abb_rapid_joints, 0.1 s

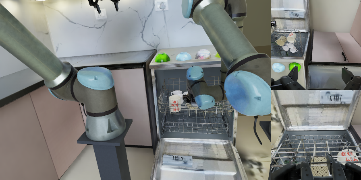R joints 112 -35 126 -216 -104 18, 506 -28 -836, 61 0 -79, 0 100 0, 35. L joints 73 -126 111 -105 -82 -16, 379 371 -273, 50 1 -86, -3 100 -1, 88. Camera -564 -4 -329, 90 28 -34, 25 -96 -12
T_ROB_R: MoveAbsJ [111.6,-35.2,125.8,-216.4,-103.7,18.1], vmax, fine, tool0;
T_ROB_R: g_MoveTo 35.0;
T_ROB_L: MoveAbsJ [73.4,-126.1,111.0,-104.6,-82.2,-15.7], vmax, fine, tool0;
T_ROB_L: g_MoveTo 87.6;

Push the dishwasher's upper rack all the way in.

T_ROB_R: MoveAbsJ [110.9,-29.8,122.1,-218.1,-103.3,17.5], vmax, fine, tool0;
T_ROB_R: g_MoveTo 34.9;
